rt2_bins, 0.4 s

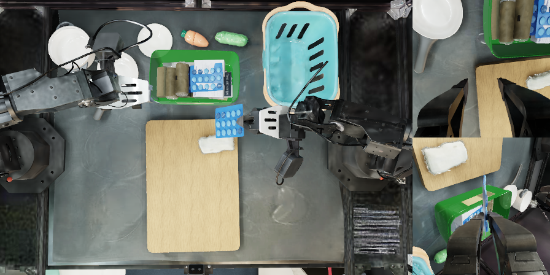R 77 -102 190, 1 67 -74, -4 74 67, 3. L 130 151 171, 9 -14 -99, 0 -99 14, 37. Camera 16 -9 868, 4 -2 -100, 0 -100 2

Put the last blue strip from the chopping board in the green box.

0 164 131 137 126 129 128 255 112 150 138 128 128 128 104
